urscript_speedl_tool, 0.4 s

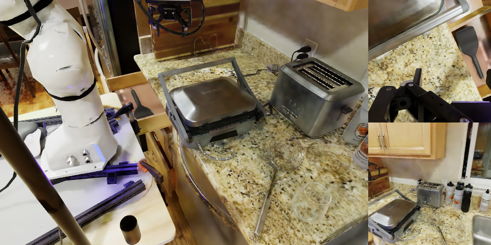R -48 357 847, -1 100 6, -100 -2 8, 81. Camera 664, 0 68 73, 100 0 0

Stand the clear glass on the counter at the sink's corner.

speedl(in_tool([0.146, -0.403, 0.009, 0.02, -0.13, 0.28]), a=5)
rq_move(8)
